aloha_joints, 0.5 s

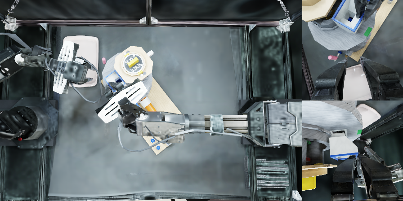R joints 0 26 -22 -37 58 -114, 115 123 228, 52 47 -71, -62 78 7, 3. L joints 45 -23 37 -30 54 76, 161 193 199, -2 -56 -83, -95 27 -16, 24. Camera 7 6 846, 10 -2 -99, 0 -100 2
[0.793, -0.407, 0.645, -0.523, 0.951, 1.334, 0.38, -0.007, 0.447, -0.387, -0.654, 1.017, -1.994, 0.04]

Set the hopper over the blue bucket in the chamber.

[0.793, -0.407, 0.645, -0.523, 0.951, 1.334, 0.40, -0.009, 0.455, -0.381, -0.659, 1.009, -1.984, 0.00]
